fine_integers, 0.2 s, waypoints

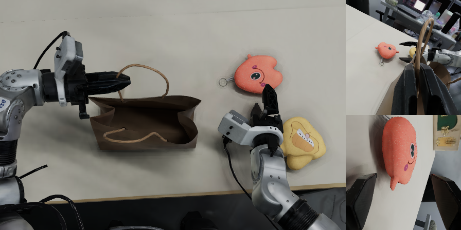R 338 -227 49, 91 -7 -42, 39 -22 89, 57. L 330 41 209, 10 -99 -14, -89 -15 44, 4. Camera 91 -37 936, 24 -1 -97, -3 -100 0
33777,-22652,4929,17284,13147,10353,5726,32999,4060,20864,15705,-8723,8898,360

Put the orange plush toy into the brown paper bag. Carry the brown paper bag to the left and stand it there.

33684,-22253,4917,17195,13229,10394,5802,33008,4064,20848,15706,-8723,8898,0
